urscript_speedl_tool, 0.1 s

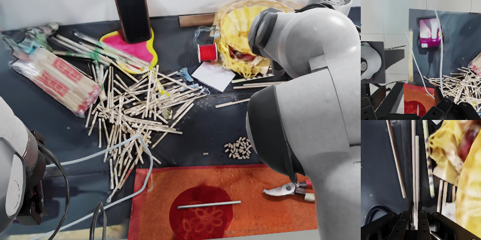R 300 1013 572, 0 100 1, -8 -1 100, 10. L -244 754 205, 0 100 0, -9 0 100, 88. Camera 1027, 0 91 41, 100 0 0

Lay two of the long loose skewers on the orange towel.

speedl(in_tool([0.008, -0.001, -0.006, 0.00, 0.00, 0.00]), a=5) # right
rq_move(255) # right
speedl(in_tool([0.000, 0.000, 0.000, 0.00, 0.00, 0.00]), a=5) # left
rq_move(0) # left
